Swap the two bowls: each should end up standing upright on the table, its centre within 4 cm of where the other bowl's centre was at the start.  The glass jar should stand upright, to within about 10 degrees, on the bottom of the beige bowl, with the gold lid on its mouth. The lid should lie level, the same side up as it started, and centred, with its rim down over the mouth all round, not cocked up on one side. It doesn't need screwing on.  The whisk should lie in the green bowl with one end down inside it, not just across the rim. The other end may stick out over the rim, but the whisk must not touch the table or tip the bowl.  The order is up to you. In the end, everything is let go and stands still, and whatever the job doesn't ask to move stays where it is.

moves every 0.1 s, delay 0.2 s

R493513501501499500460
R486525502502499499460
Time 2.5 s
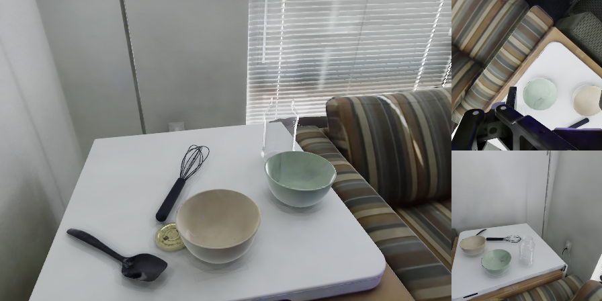C532 R584485359503600492433496426088e650420267

R479537504503498499460
R475543504503498499464
R475544504504498498474
R476543505504498498484
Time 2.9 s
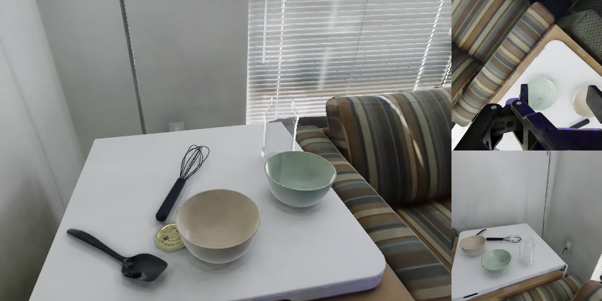C532 R579494360503600494435497424056e648420268

R476542505505498498494
R477542506505498498500
R477542506505499498500
R477541506505499498500
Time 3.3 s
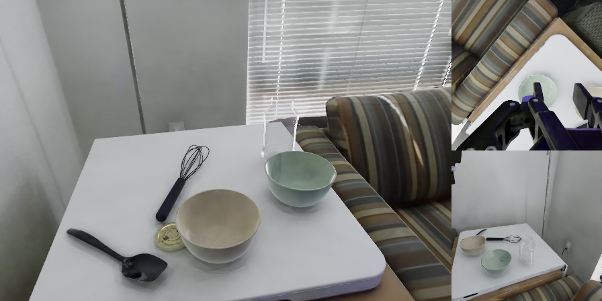C532 R571507361505600496437500422040e644419272

R477541506505499498500
R477541506505498499500
R477542506504498499500
R477542506504498498500
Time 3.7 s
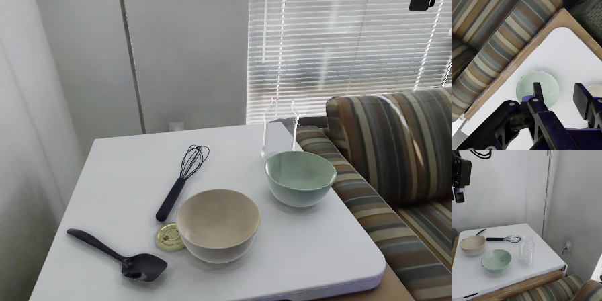C532 R564519362506600500439504421040e638420276

R477542506505498498500
R476542506505498498500
R476542506505498498500
R476541506505498499500
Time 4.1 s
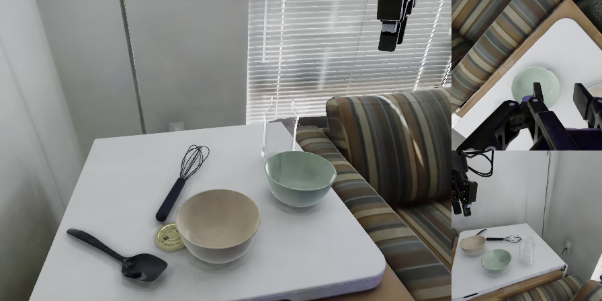C532 R558532363507600503441507420040e632421282

R475541507504499499500
R475542507504499499500
R475542507504498498500
R474541508505498498500
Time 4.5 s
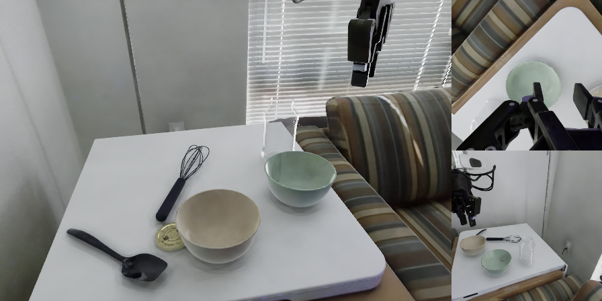C532 R551545364508599507443510419040e624423288

R472540509505498498500
R470540510505498499500
R470541511504499499500
R470541511504499499500
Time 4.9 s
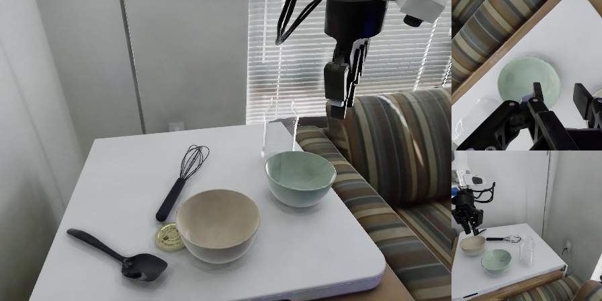C532 R545557364510599511445514417040e616427294

R470542512504498499500
R470542512504498499500
R477530510504499499500
R478527511504499499500
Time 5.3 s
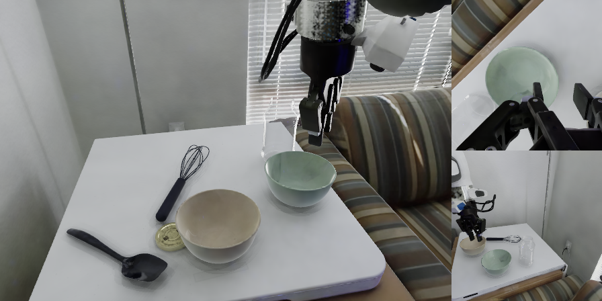C532 R538569365510599514448517417040e607433299

R480524511504499499500
R481523511504499499500
R485517510503500499500
R489516510503500499500
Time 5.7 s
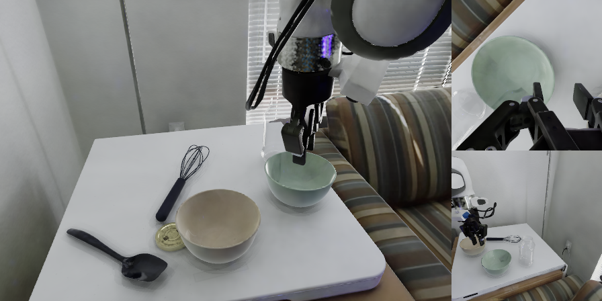C532 R533578365511598515449519416040e601438303

R491514510503500500500
R493513510503500500500
R494512508
R494511508
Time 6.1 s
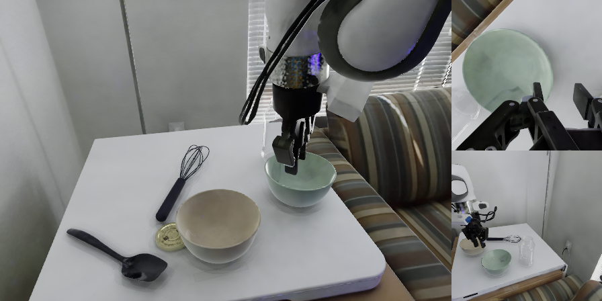C532 R531582366511598516450520416040e597441305

R494510507
R494510507
R495510507
R495507507
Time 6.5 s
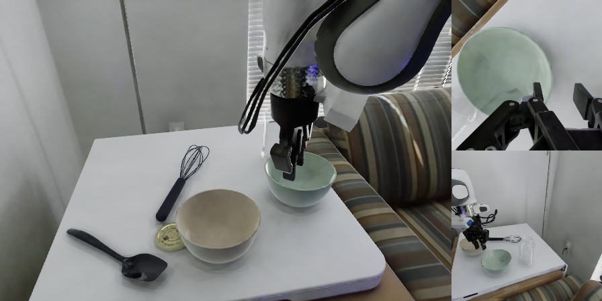C532 R530586366511598516450520416040e595443306

R496504507
R496501507
R496500507
R496500507
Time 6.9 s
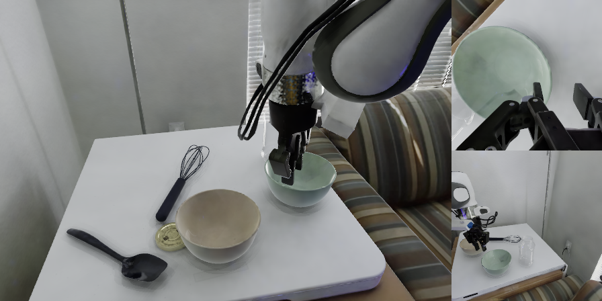C532 R530587366511598516450520416040e594445306

R497500507
R497500505
R498501503
R499501502
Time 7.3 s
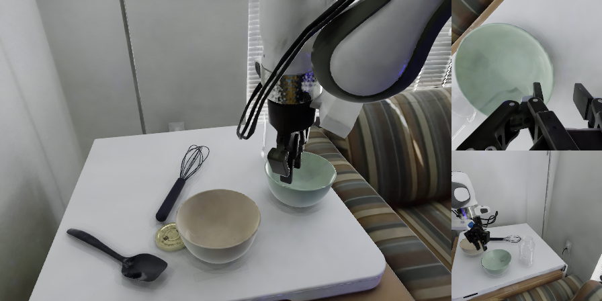C532 R529587367511598518449521416040e594445306

hold
hold
hold
hold
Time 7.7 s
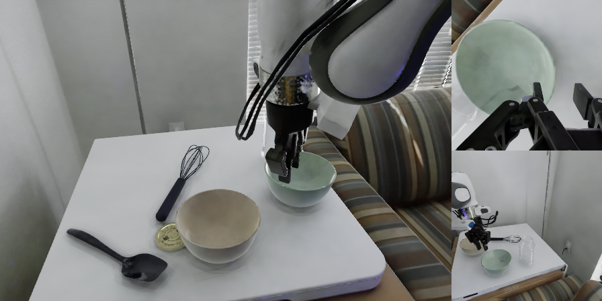C532 R529588368511598518449521417040e593446306

hold
R498511500
R497520500
R497521500
R498524502
R499522504
R500519505
R500516505
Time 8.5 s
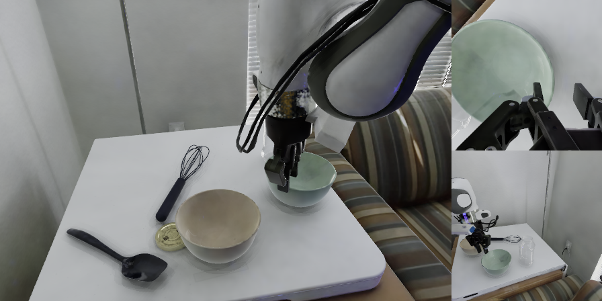C532 R529594368511598518449521416040e591449308

R500513504
R500511503
R500510503
R500510502
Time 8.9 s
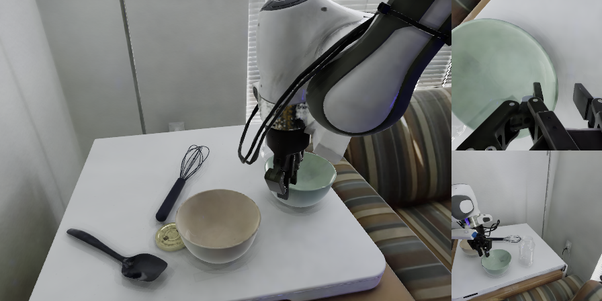C532 R529599369511598518449521416040e589452309

R500510502
R500508502
R499505502
R499502501
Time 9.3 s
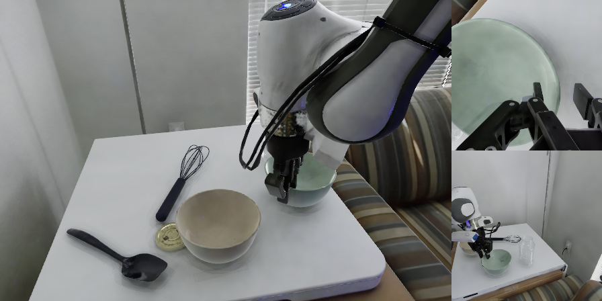C532 R530601369511598518449521416040e588454310

hold
hold
R500500500500500500460
R500500500500500500460
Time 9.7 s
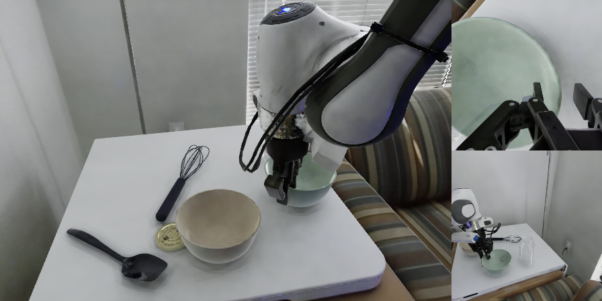C532 R529602370511598518449521416040e587455311

R500500500500500500462
R500500500500500500472
R500500500500500500482
R500500500500500500492
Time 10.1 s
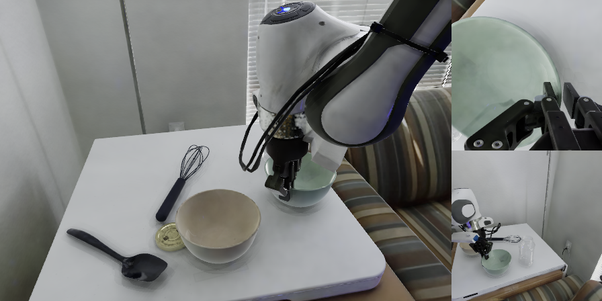C532 R529602370511598518449521416008e587455310

R500501499500500500494
R500501499500500500494
R500501499500500500494
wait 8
R501482493500503500494
R501464486500506500494
R502464473500512500494
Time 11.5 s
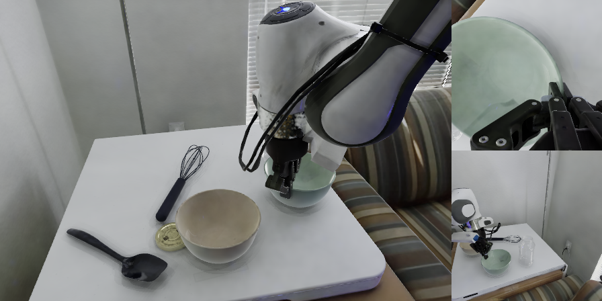C532 R529602370511598518449522417005e588454310

R506466461499517499494
R511475451498520498494
R514483448498522498494
R515488448498523498494
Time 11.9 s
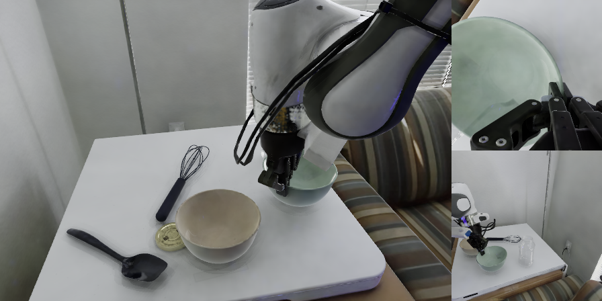C532 R526596362512598518438522424005e588450305

R515489450498523498494
R515490453498522498494
R514491458498520499494
R514491466498517499494
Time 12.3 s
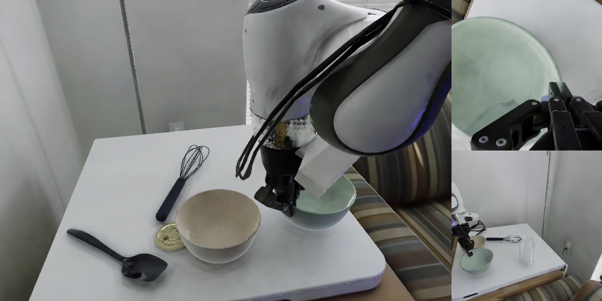C532 R527597348516598515424522439005e587448299

R513496476498512498494
R512499484498508498494
R511501490499506498494
R510503492499505499494
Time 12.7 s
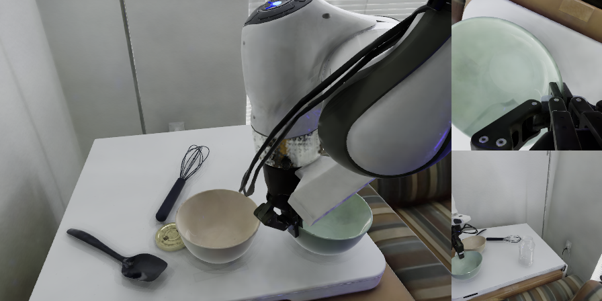C532 R528598340517598513417521449005e586447296

R508504493498504499494
R506505494498503499494
R504505495
R503505497
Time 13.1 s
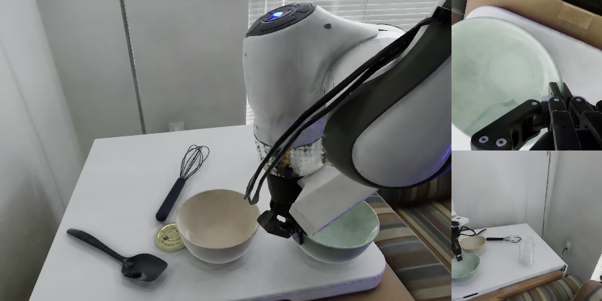C532 R530601338519597512415523452005e585448296

R501504497
R501501498
R501501498
R501501498
